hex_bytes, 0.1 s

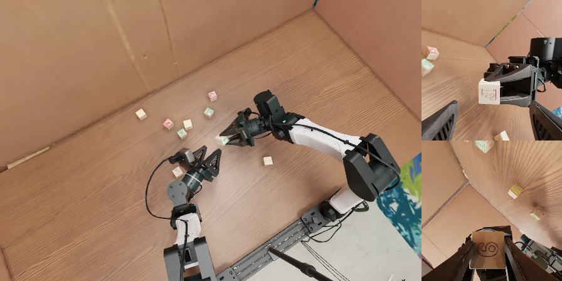R 48 803 264, -90 38 -22, 43 68 -60, 29. L 1 789 213, 52 4 85, 62 -70 -35, 69. Camera 958, 0 95 30, 100 0 0

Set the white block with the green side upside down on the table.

7FF805800800800800D1D8008008008008008004E8
